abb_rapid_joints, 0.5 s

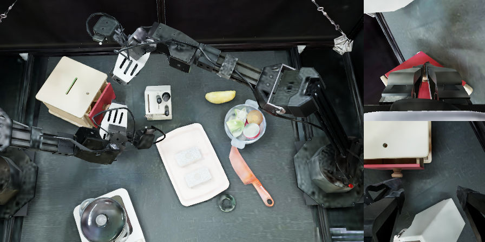R joints -27 37 -42 4 64 1, 260 109 179, 16 47 -87, 90 -44 -7, 62. L joints 4 14 31 60 63 -19, 192 153 60, 76 7 -64, -63 31 -71, 0. Camera -215 -23 1007, 36 -2 -93, -4 -100 1
T_ROB_R: MoveAbsJ [-26.5,37.0,-41.7,4.4,64.2,0.7], vmax, fine, tool0;
T_ROB_R: g_MoveTo 61.9;
T_ROB_L: MoveAbsJ [4.1,14.4,31.5,59.6,62.6,-19.1], vmax, fine, tool0;
T_ROB_L: g_MoveTo 0.0;

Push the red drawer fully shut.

T_ROB_R: MoveAbsJ [-26.4,36.7,-41.9,4.8,64.5,0.7], vmax, fine, tool0;
T_ROB_R: g_MoveTo 62.4;
T_ROB_L: MoveAbsJ [5.9,12.9,34.5,60.9,61.3,-19.8], vmax, fine, tool0;
